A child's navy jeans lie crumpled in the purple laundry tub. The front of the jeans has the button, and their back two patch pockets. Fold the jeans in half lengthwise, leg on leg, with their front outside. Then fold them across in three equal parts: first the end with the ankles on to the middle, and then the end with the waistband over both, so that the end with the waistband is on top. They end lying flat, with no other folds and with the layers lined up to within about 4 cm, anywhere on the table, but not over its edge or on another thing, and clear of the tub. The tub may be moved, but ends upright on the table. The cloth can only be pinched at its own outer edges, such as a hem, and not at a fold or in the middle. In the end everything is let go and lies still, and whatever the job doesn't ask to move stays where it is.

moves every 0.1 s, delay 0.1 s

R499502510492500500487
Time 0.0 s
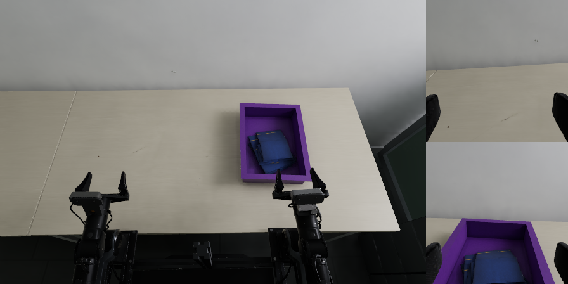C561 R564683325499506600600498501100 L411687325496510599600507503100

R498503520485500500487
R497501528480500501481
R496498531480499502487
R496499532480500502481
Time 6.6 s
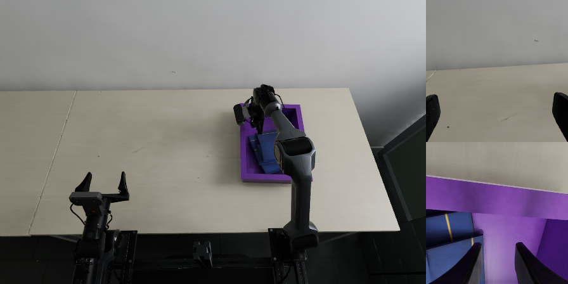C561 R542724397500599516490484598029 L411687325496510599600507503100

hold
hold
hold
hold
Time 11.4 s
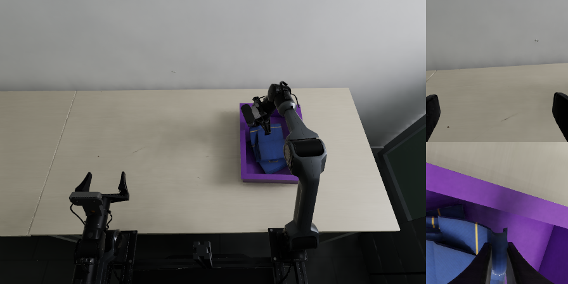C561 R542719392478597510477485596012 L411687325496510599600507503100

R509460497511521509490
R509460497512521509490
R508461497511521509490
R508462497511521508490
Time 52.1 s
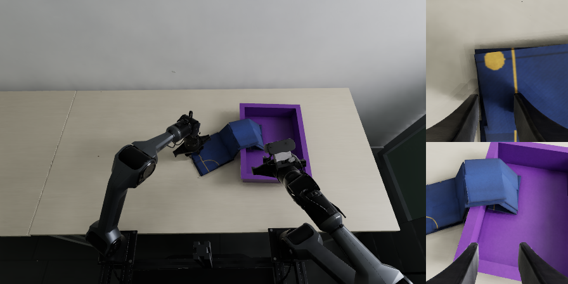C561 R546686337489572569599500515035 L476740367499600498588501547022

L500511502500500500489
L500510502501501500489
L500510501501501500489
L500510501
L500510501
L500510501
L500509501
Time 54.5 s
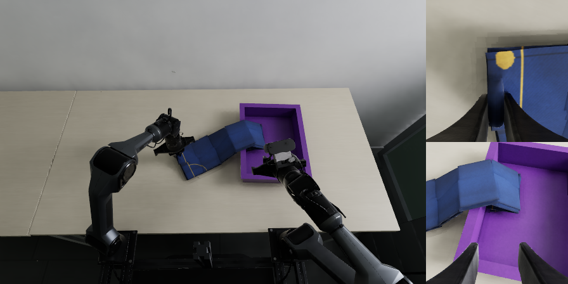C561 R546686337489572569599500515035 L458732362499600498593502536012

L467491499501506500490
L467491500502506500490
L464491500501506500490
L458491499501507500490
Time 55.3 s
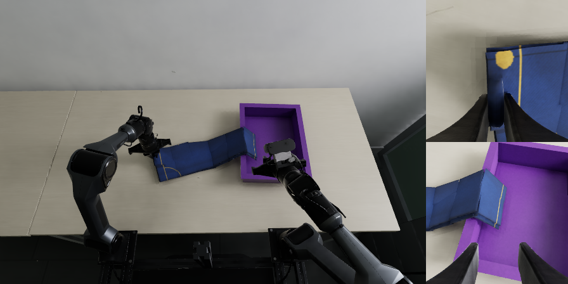C561 R546686337489572569599500515035 L435731362499600496597502525012

L466491500501506500490
L466492500501506500490
L463492499501506500490
L458492498501507500490
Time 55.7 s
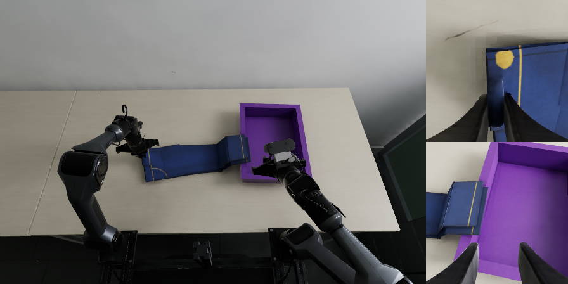C561 R546686337489572569599500515035 L424731362500600496598501520012

L467492499502505500490
L467491499502506500490
L464491500502506500490
L458492500501508500490
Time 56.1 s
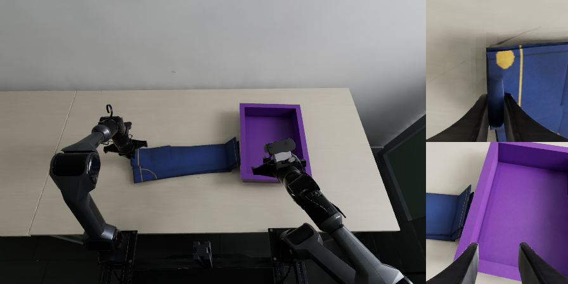C561 R546686337489572569599500515035 L411731362500600496599500514012

L467492500501506500490
L467492500501506500490
L464494501501506500490
L458495501501507500490
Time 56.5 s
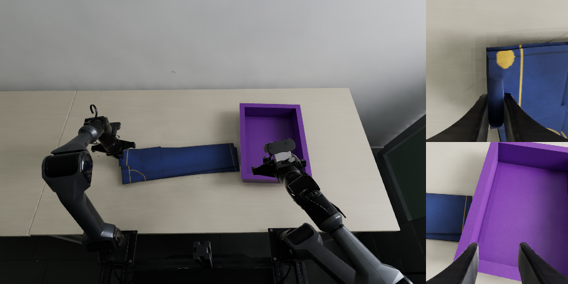C561 R546686337489572569599500515035 L399731361500600497600500508012

L468495501501505500490
L468499501501504500490
L465503501500503500490
L460506502500503500490
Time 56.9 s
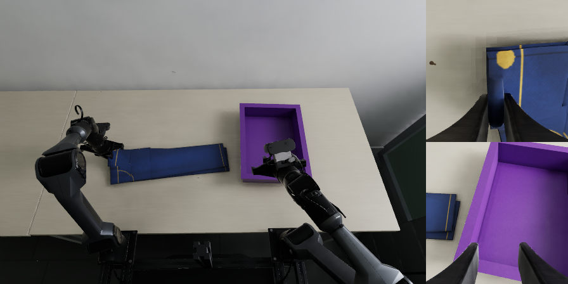C561 R546686337489572569599500515035 L388732362501600498600500503012

L470503501
L470505502
L467508503
L462512504
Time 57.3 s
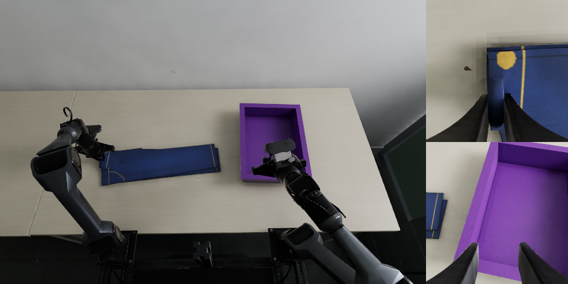C561 R546686337489572569599500515035 L378736362501600497600499502012

L469508503
L482501504
L493498502
L497498500500501500526
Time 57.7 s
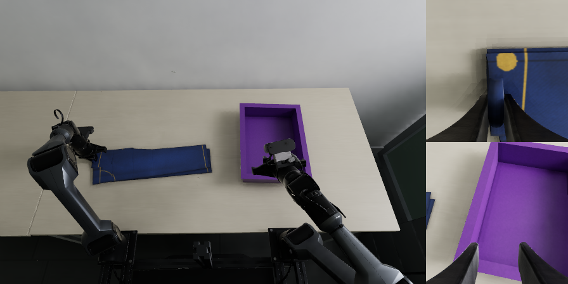C561 R546686337489572569599500515035 L369739363501600498600499502012

L498498499500501500526
L498498500500501500519
L499498500
hold
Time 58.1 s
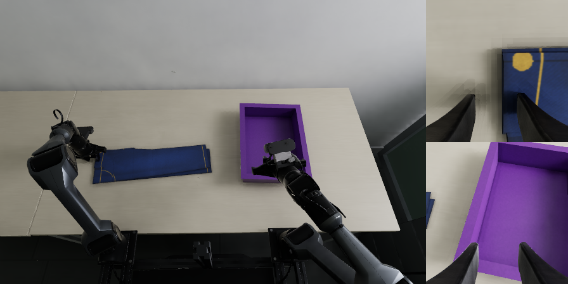C561 R546686337489572569599500515035 L369739363501600498600499501036

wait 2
L506481500
L512463500
L526463500501500500505
L538471502502500501505
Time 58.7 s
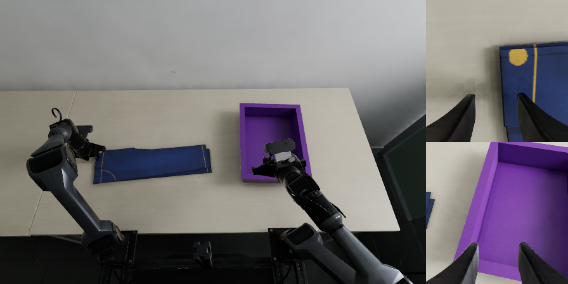C561 R546686337489572569599500515035 L369737362501600497600499501036

L543483501
L546492498501499500500
L546494498
L546494499503499500500
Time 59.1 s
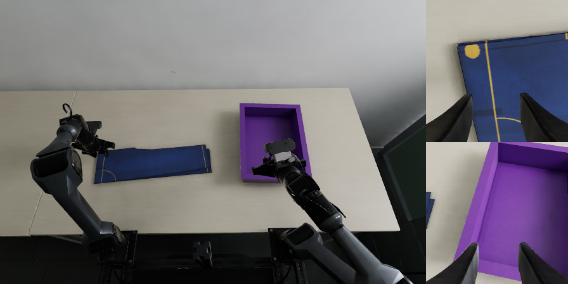C561 R546686337489572569599500515035 L383730362501600498600499500041

L532495501503499500500
L533495501503499500500
L538495501503499500500
L545494500503499500500
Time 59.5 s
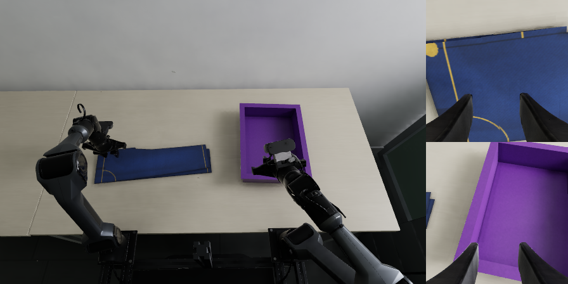C561 R546686337489572569599500515035 L394729362500600499600500500041

L533495501
L533495500503499500500
L537495500503499500500
L545494499503499500500
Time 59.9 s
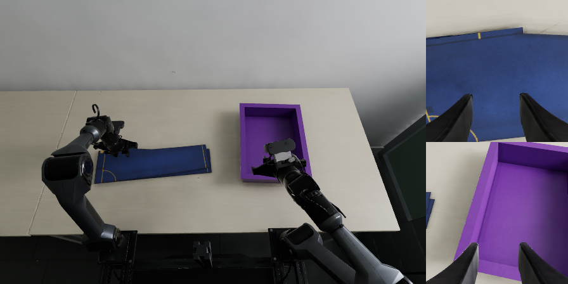C561 R546686337489572569599500515035 L406728362500600500600500500041

L533495500
L532495499
L536495499503499500500
L543495499503499500500
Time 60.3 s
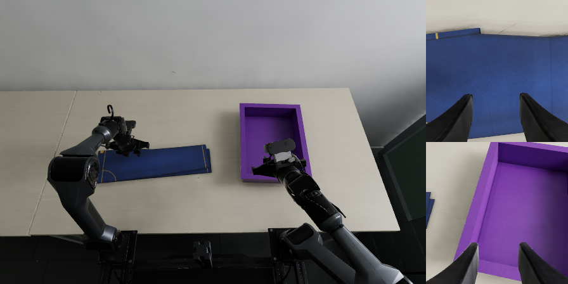C561 R546686337489572569599500515035 L417728362500600501600500500041

L532495499
L531495499
L535494500503500501500
L543493501504500501500
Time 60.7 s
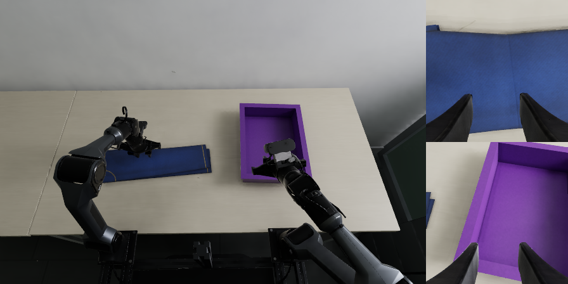C561 R546686337489572569599500515035 L428727361500600502600500501041

L532494502504500500500
L532495501503499500500
L535496501
L543496502503499500500
